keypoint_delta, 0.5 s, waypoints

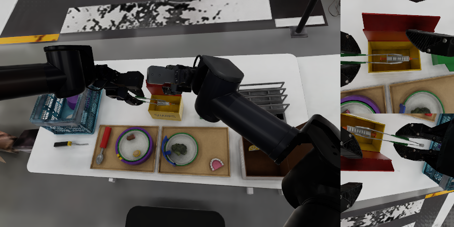R -122 665 439, -50 72 48, 14 -47 87, 42. L -239 710 398, 27 95 12, -19 18 -97, 18. Camera 858, -15 90 41, 99 16 0

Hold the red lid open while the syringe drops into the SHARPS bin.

R500500500501498504500502496 L501519507504498516497504482
